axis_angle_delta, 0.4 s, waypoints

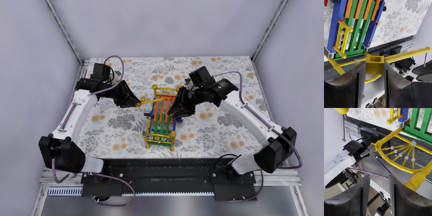R 204 -20 256, 10 69 -71, -14 -70 -70, 26. L 274 141 234, 30 -64 -71, 24 -67 70, 23. Camera -180 10 949, 51 2 -86, 0 -100 -2

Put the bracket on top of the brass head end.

right position: -0.7 0.0 0.1; rotation: -0.03 0.82 -0.57 33.6; gripper: 2.6
left position: -5.3 0.5 2.3; rotation: -0.44 0.77 0.47 31.3; gripper: 0.0
